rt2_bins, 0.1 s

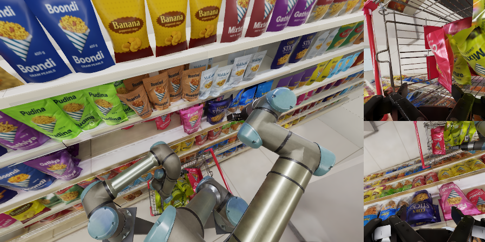R 373 -366 425, 48 0 -87, -1 100 0, 87. L 373 -93 -348, 17 -73 -67, -3 67 -74, 87. Camera -61 -57 972, 63 -3 -77, -7 -100 -2

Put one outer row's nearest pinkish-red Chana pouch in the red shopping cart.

0 128 128 128 128 128 128 1 136 131 158 126 116 121 1
